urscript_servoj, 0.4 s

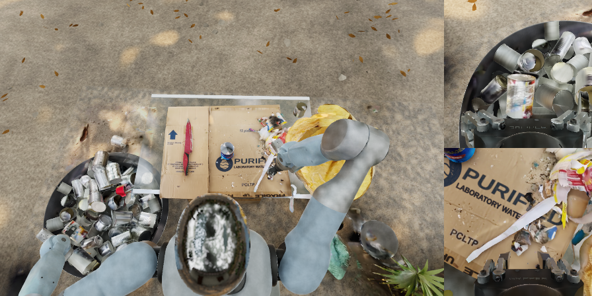R joints 71 69 -144 111 135 -16 2, 413 -241 519, 11 6 -99, 49 -87 0, 46. L joints -44 32 113 -90 -109 12 -21, 131 742 396, 28 40 -87, 83 -56 1, 97. Camera -26 -28 1692, 43 3 -90, 2 -100 -2
servoj([1.2414, 1.1992, -2.5215, 1.9437, 2.3479, -0.2769, 0.0406]) # right
rq_move(142) # right
servoj([-0.7745, 0.5652, 1.9641, -1.5672, -1.9022, 0.2129, -0.3742]) # left
rq_move(15) # left

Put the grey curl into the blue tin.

servoj([1.2411, 1.1974, -2.5196, 1.9437, 2.3479, -0.2789, 0.0413]) # right
rq_move(145) # right
servoj([-0.7408, 0.5815, 1.9153, -1.5884, -1.8896, 0.2264, -0.3826]) # left
